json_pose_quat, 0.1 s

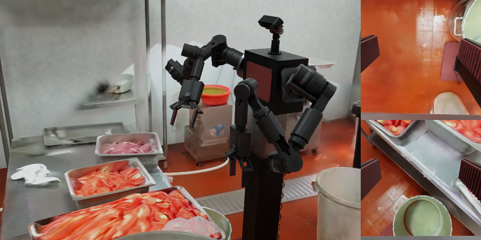R 484 151 243, 44 44 -78, 69 -72 -1, 86. L 369 477 120, -1 2 -100, 0 -100 -2, 86. Camera 1021 1617 845, -32 -88 -34, -94 34 0
{"right": {"position": [0.484, 0.151, 0.243], "rotation": [0.129, -0.877, -0.349, -0.305], "gripper": 0.086}, "left": {"position": [0.369, 0.477, 0.120], "rotation": [0.008, -1.000, 0.001, 0.004], "gripper": 0.086}}

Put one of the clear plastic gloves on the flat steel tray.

{"right": {"position": [0.498, 0.179, 0.219], "rotation": [0.148, -0.869, -0.356, -0.309]}}
